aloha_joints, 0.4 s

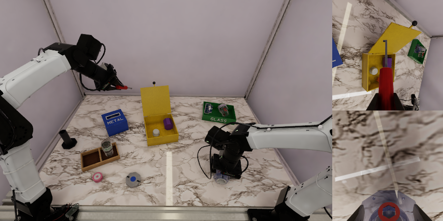R joints 47 86 45 -50 0 61, 156 -236 29, 0 0 -100, -25 -97 0, 61. L joints -19 106 113 -60 21 -48, 421 197 282, 43 -52 -74, 22 -73 65, 18. Camera -163 4 643, 76 -1 -65, 0 -100 2
[-0.334, 1.845, 1.966, -1.042, 0.368, -0.841, 0.19, 0.826, 1.497, 0.792, -0.867, 0.000, 1.066, 0.64]

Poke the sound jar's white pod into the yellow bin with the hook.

[-0.334, 1.845, 1.966, -1.042, 0.368, -0.841, 0.00, 0.826, 1.500, 0.798, -0.875, 0.000, 1.055, 0.21]
